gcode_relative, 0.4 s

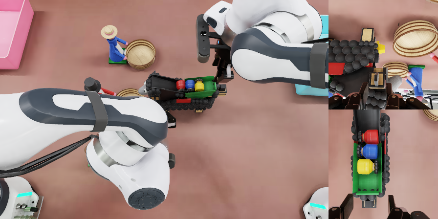R 380 -134 236, 1 10 -99, 100 4 1, 52. L 272 58 182, 76 4 -64, -6 100 0, 26. Camera -4 -1 896, 36 3 -93, 3 -100 -2

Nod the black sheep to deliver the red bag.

T1 G91 G1 X0.1 Y-17.3 Z-21.7 A1.3 B0.2 C0.3 S51.1
T2 G91 G1 X1.2 Y-0.1 Z-0.3 A0.0 B0.0 C0.0 S25.9
